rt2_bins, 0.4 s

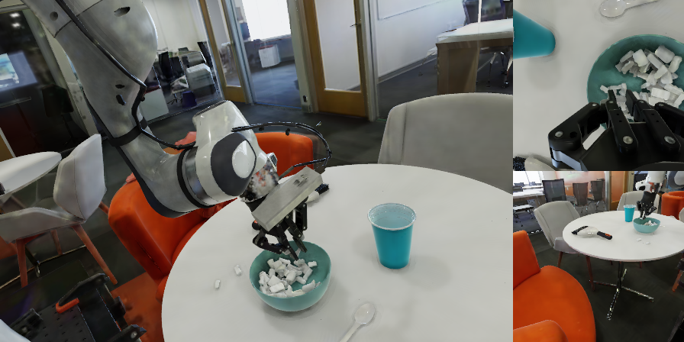R 537 -179 92, 22 -17 -96, -96 13 -25, 21. Camera 177 -604 535, 54 74 -40, 73 -65 -22

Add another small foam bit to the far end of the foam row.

0 128 128 128 127 129 128 254
